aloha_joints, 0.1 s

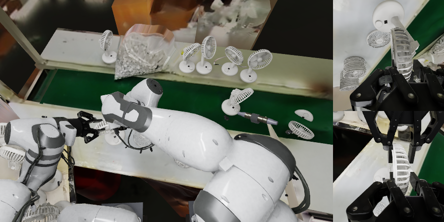R joints 28 2 14 -131 58 147 61, 403 241 252, 0 63 -78, 92 31 25, 38. L joints -8 -33 40 -159 -30 135 124, 386 287 249, 39 -54 -75, 92 32 25, 41. Camera 26 -1 1052, 47 -1 -88, -3 -100 0
[-0.148, -0.574, 0.697, -2.782, -0.526, 2.357, 2.168, 0.46, 0.487, 0.028, 0.247, -2.292, 1.016, 2.564, 1.062, 0.43]

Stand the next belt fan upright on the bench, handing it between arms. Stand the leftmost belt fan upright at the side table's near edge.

[-0.146, -0.574, 0.691, -2.782, -0.524, 2.362, 2.163, 0.00, 0.489, 0.023, 0.248, -2.299, 1.020, 2.565, 1.062, 0.81]
